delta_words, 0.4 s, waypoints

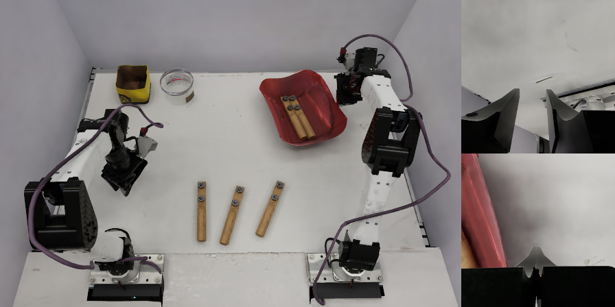R 378 901 705, -7 84 53, 99 2 11, 0. L -315 875 374, -1 100 -1, 86 0 -50, 34. Camera 978, 0 87 49, 100 0 0

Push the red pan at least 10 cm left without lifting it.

R left 56 up 11 away 2 tipaway 1 cw 1 tipright 1 L right 0 open 1
